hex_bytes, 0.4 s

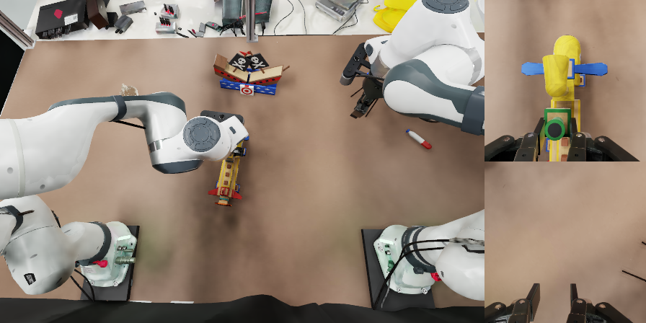R 332 656 383, 0 100 0, 56 0 83, 38. L -88 749 285, 2 96 26, 99 2 -16, 31. Camera 946, -4 95 32, 100 4 0

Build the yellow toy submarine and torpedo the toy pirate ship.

80080080080080080090980380086D7F7802804FF6
